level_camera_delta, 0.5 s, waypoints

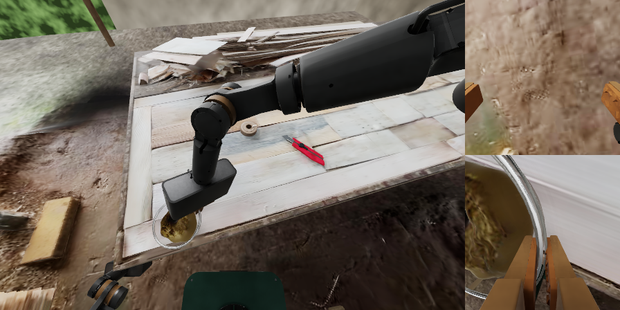R -91 420 108, -22 96 -16, 80 27 54, 4. L -436 902 8, -4 95 29, 100 4 0, 72. Base. Camera 496, 0 84 55, 100 0 0

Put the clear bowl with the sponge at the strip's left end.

R500508503501500500496 L500500500500500500500
